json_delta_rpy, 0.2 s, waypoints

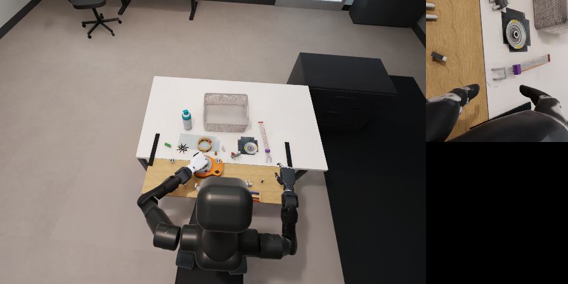R 428 -323 176, 62 32 -72, 77 -6 63, 45, tips -17 88 169, -16 155 178, -33 104 137, -39 104 115, -53 104 115. L 466 127 113, 30 -1 -95, 52 -84 17, 21, tips 42 109 147, 41 159 145, 50 116 106, 63 116 91, 86 113 82. Camera -88 29 1286, 52 3 -86, 8 -100 2

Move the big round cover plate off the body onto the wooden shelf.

{"right": {"position": {"x": 0.2, "y": 0.0, "z": 0.0}, "rotation": {"roll": 0.1, "pitch": -0.1, "yaw": -0.1}, "grip": 0.77, "thumb": {"thumb_x": 0.1, "thumb_y": 0.8, "thumb_z": -0.2}, "index": {"index_x": 0.0, "index_y": -0.3, "index_z": 0.0}}, "left": {"position": {"x": 1.1, "y": -1.1, "z": 4.0}, "rotation": {"roll": 0.1, "pitch": -1.3, "yaw": -0.6}, "grip": 0.12, "index": {"index_x": 0.0, "index_y": -0.1, "index_z": 0.0}}}
